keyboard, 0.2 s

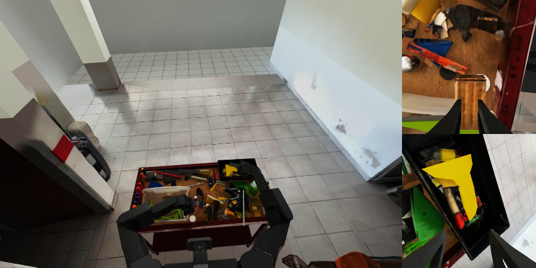R 269 1078 682, -2 85 53, 35 -49 80, 52. L -85 1174 423, 25 97 4, 18 -1 -98, 18. Camera 1264, -2 72 70, 100 2 0

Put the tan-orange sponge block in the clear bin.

L> a55 f2 w9 q3 x6
